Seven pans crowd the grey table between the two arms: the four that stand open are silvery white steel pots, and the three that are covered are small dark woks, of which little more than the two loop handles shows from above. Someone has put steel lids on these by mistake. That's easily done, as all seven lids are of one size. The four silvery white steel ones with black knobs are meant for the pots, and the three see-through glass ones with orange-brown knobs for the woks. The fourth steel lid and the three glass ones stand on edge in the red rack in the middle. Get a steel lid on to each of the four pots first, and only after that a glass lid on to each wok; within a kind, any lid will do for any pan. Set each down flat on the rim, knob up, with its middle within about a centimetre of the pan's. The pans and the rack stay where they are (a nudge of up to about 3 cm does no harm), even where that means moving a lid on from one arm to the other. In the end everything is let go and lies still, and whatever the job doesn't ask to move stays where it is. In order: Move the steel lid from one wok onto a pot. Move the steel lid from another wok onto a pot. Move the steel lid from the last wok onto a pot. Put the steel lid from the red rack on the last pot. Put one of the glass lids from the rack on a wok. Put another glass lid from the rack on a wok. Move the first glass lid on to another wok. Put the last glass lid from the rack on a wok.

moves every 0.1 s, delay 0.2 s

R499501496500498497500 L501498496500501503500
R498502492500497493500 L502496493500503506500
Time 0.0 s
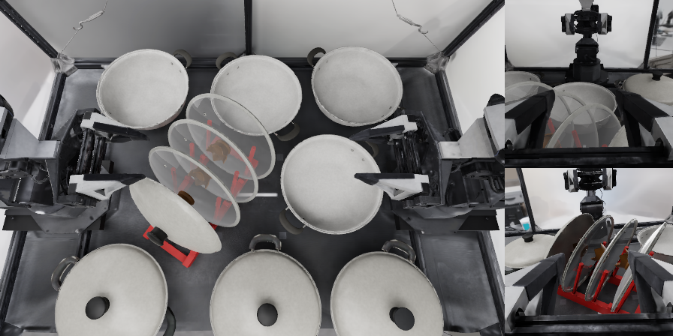C574 R537593283400497501501504600057 L456592281600496502502498400057

R500501485500494487500 L502487485501506511500
R501497479500492484500 L500480478501508514500
R508496474502490480500 L494476474501510517500
R513496473502488477500 L488475474502511518500
R516498468503486476500 L485482473503511517500
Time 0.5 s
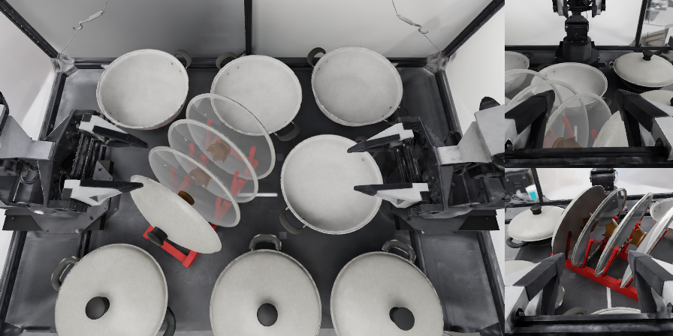C574 R537598276402521493493504600057 L456591276598517494495497400057

R517500465502485477500 L485489472503512516500
R521509454504481476500 L481503461504516520500
R524514446506477474500 L477514454506520523500
R528517441509474474500 L472525445509524526500
R530518441511474474500 L468530444511526528500
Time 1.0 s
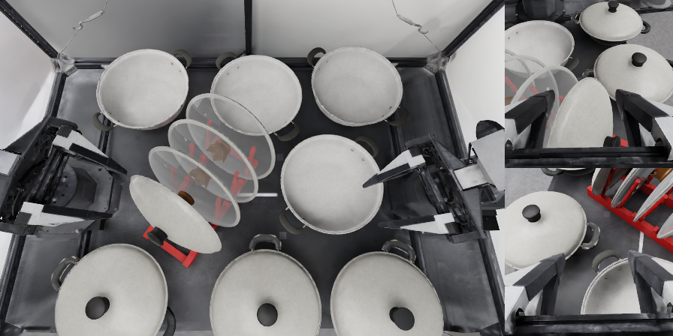C574 R547603259423558472469504595057 L448591261585547476475497403057

R532519442514475475500 L466532445514526528500
R534519443516475476500 L464532447516525527500
R535519443518475479500 L462532448519525525500
R536520444520475481500 L461533449521525524500
R533522450519478485500 L464534453522523520500
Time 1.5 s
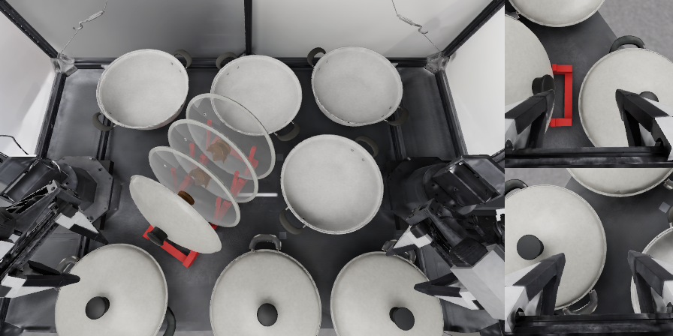C574 R562614234466588468436503577057 L432608238543584466441497419057

R529522455517482488500 L466534457521521518500
R518523467511489493500 L476533467516515512500
R509524476507493496500 L486531476510510507500
R501520486502497499500 L495525485504505502500
R497516491 L500520491
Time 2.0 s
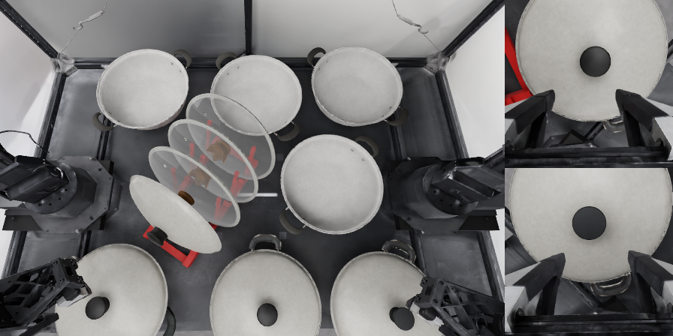C574 R573628218490599487419500559057 L419625222511598486421500438057

R498509495 L500512496
R500502498 L499504498
R501498500
R501497500 L499499499
R500496500 L499499500
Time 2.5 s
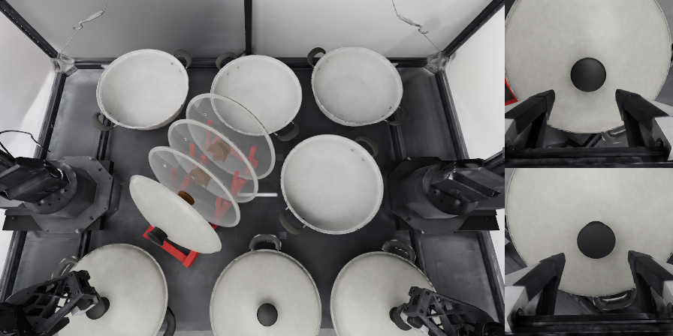C574 R572632215490599487419499558057 L420631219510599486421500439057

R501496500 L499498500
R501497500 L499498500
R501497500 L499498500
R501497500 L499498500
R500498500
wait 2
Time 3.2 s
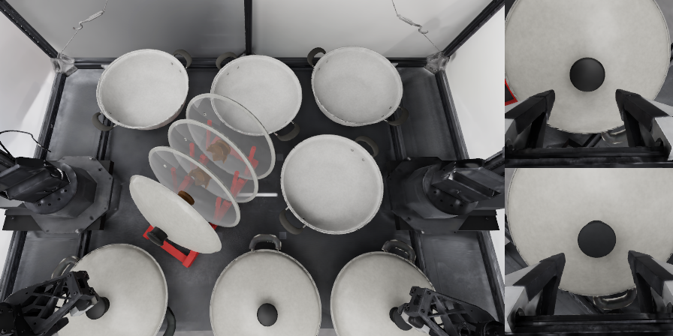C574 R573632215490599486419500558057 L419631219511598486420500440057

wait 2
R499504499 L501503499
R499507499 L500508498
R498514497 L501517496
R497521497499500500500 L501524495
R496524497 L501526495
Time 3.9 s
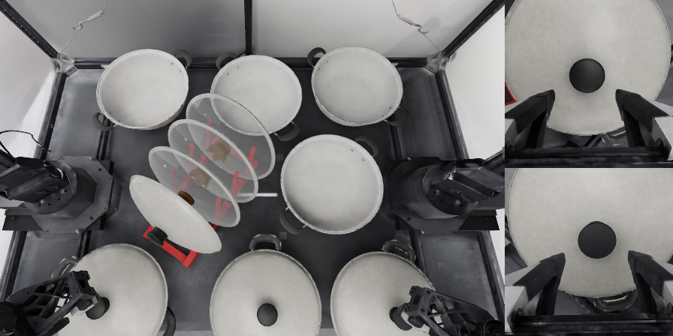C574 R572633215489598485419500558057 L420633219511598485420500439057

R496524497 L502526496
R497519497 L502521497
R497515498 L501516498
R497509500 L501509499
R498506501 L500505500
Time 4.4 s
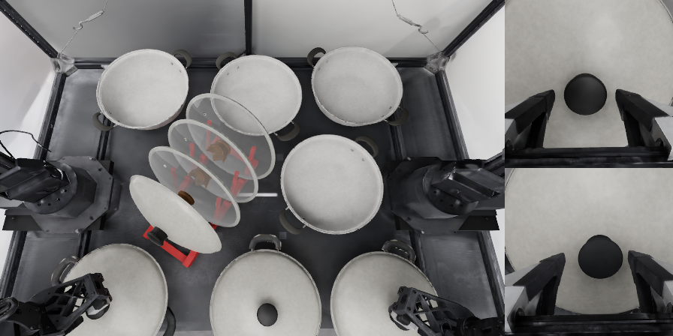C574 R572641213489598484418500558057 L420642217511598485420500440057

R498505501 L500503500
R498504501
R498504501
R499503501
R499502501
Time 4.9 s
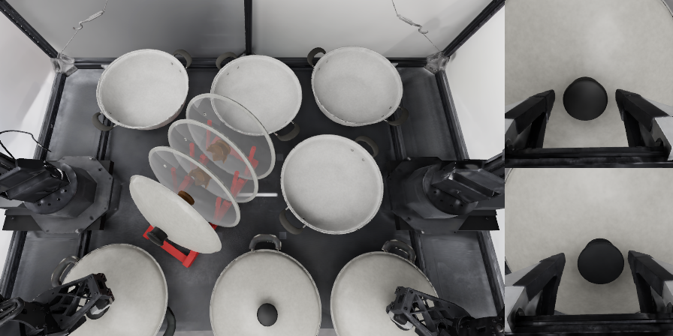C574 R572642214489598485419500558057 L420643217511598486420500440057

hold
hold
hold
hold
R500499499500500500465 L500499500500500500465
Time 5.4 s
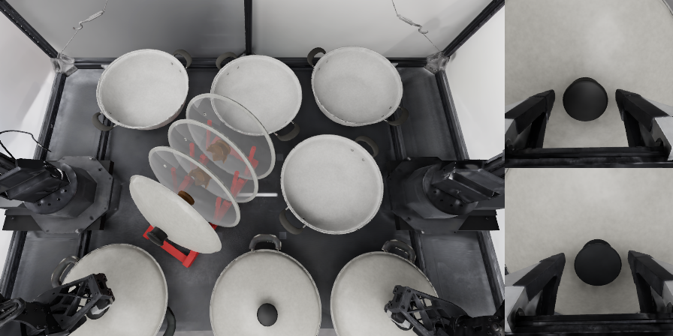C574 R571643214489598485419500558057 L420643217511598486420500440057

R500500499500500500465 L500499500500500500465
R500499499500500500478 L500499500500500500478
R500499499500500500483 L500499500500500500481
R500499500500500500483 L500499500500500500481
R500498499500500500483 L500499500500500500481
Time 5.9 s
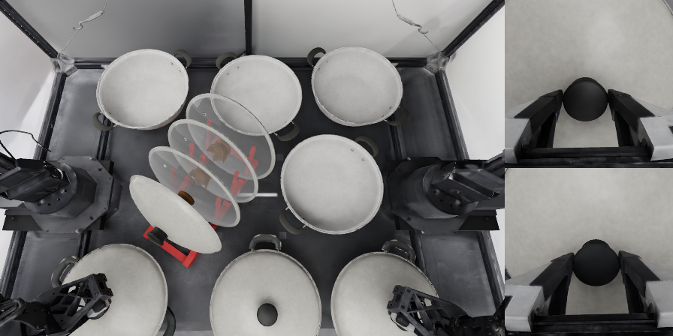C574 R571643214489598485419500558040 L420643217511598486420500440042

R500490499 L500490500
R500482500 L501482500
R499464498 L501462499
R498449497 L503445497497499499490
R496448504497503501490 L501437506495497498490
R494455512498505501490 L499436516493495498490
R488465529499512499490 L499436533489490497490
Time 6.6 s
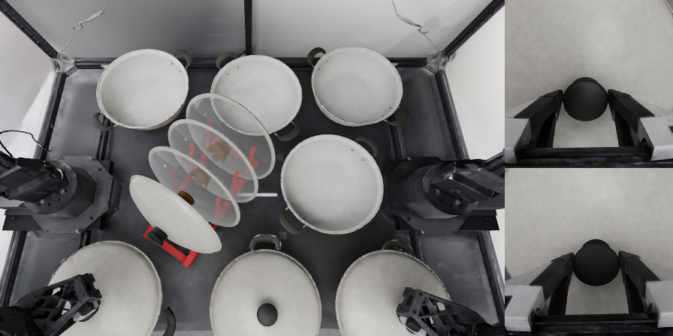C574 R572631215491599488419500559040 L419630219510599487421500439042

R483471543500518498490 L501436545487486496490
R478477559500526498490 L502440554486482493490
R477482568501531497490 L501444558486480491490
R480489575501534497490 L501450562487476488490
R482494577502535498490 L502455566489472487490
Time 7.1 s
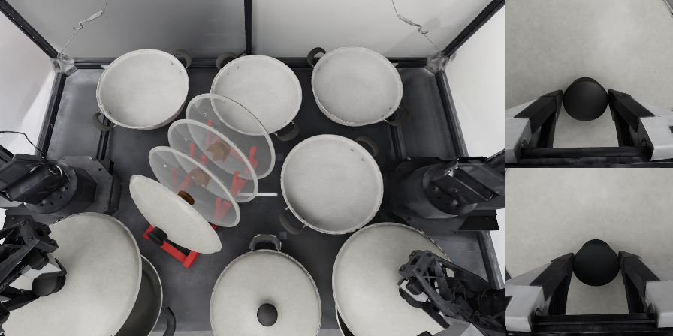C574 R564621235492599492439501579040 L418605238521594474434494425042

R485497577502537499490 L504464568494466486490
R486497577503538499490 L506470571497462487490
R488498578503539500490 L506479569502461490490
R490498579503540501490 L507485570504457493490
R492499579503539502490 L506490566506459497490
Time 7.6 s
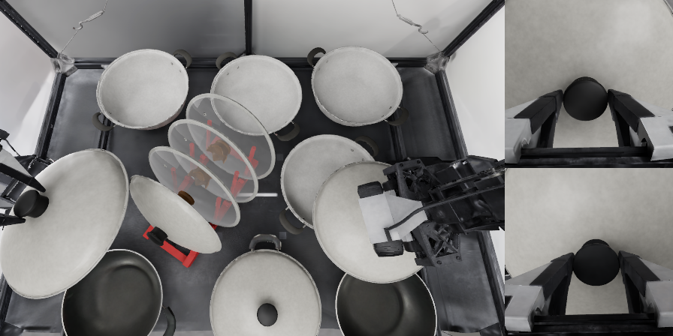C574 R556619269493600500491499600040 L418592269549586486480495402042

R493499579503539502490 L505493566506458500490
R495499579503537503490 L505498568506458504490
R494496579504536504490 L505503570505458507490
R495496580504534505490 L506510574502460509490
R496496580504532506490 L507514577500462510490
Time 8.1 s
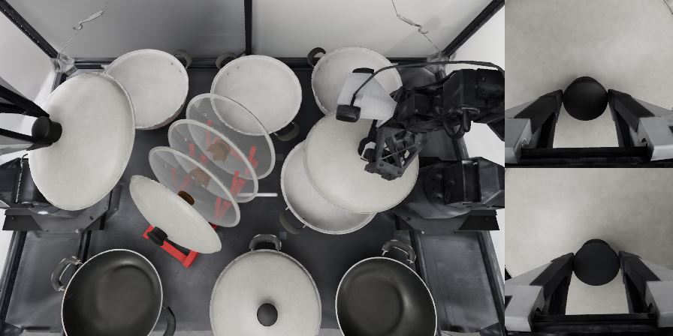C574 R554620303494599509548495587040 L418591297543587524542504409042

R500499580503530507490 L508523577497468511490
R503501581504528508490 L511529574495473510490
R507504572503523507490 L514536569492478507490
R509507563503518506490 L517540566490482503490
R513516547501511503490 L518545559490486500490
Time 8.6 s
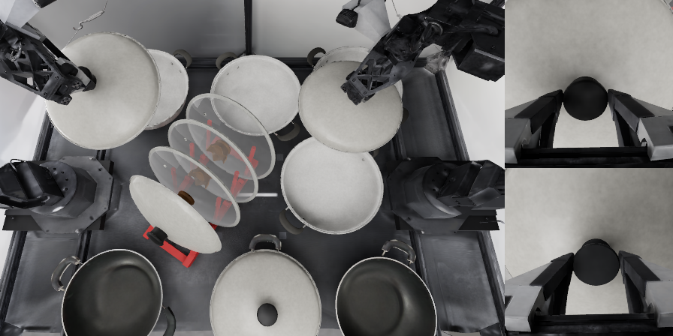C574 R555622336492598516581498558040 L421604328513594531578510438042

R517522537500506501490 L519547553490488498490
R516521524500503500490 L512546541492493497490
R515520515 L505544532494496498490
R508511506 L497533521497498499490
R503504503 L492527513
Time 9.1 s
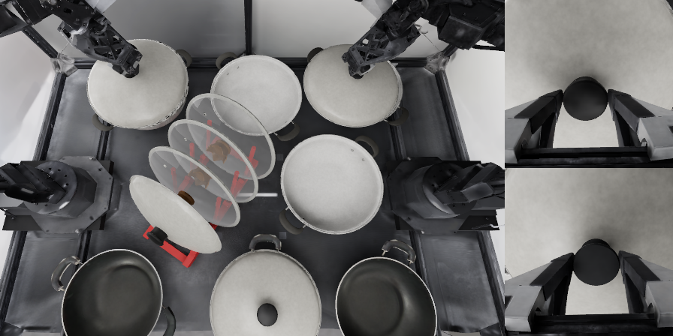C574 R562631351492598516587499549040 L427625348509598518587501450042

L494515507
L496506504
L498501503
L498499503
L498499503
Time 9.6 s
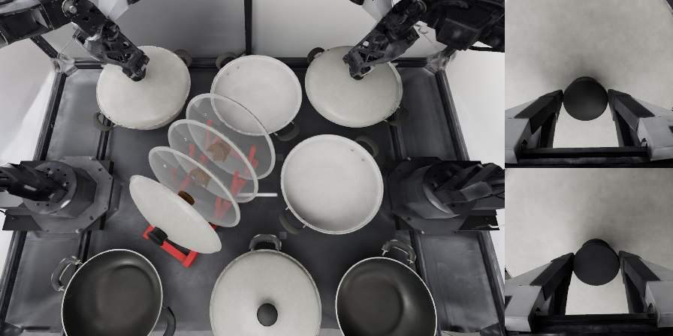C574 R562632352492598516587499549040 L426633350509598516587500451042

L498499503
L499499502
hold
hold
hold
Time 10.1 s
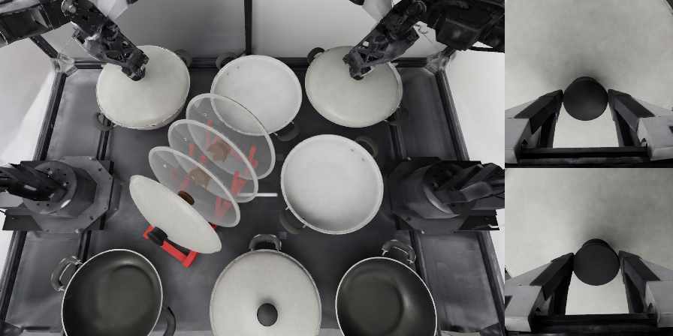C574 R563633352492598516587499549040 L425633351509598516587500451042

R503499503499500500490 L497500503
R506500504 L494501505
R512501510 L489506509
R515503514 L486511510
R516508516 L490516507
R515512516499501500490 L495518503
R510515510 L500516500
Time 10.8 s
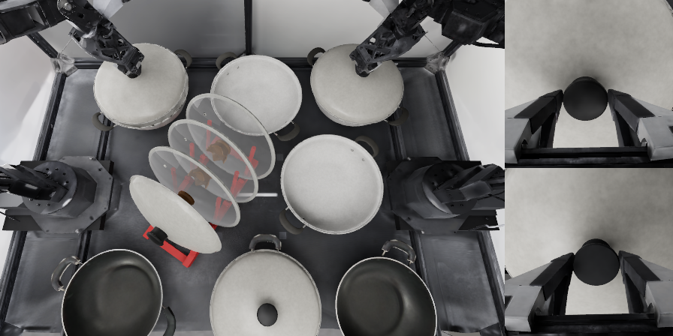C574 R568633356492598515587499549040 L421635354509598517587500451042

R504518504 L500513499
R500517500 L500508499
R499513500 L500504499
R498509499 L500502499
R499505499
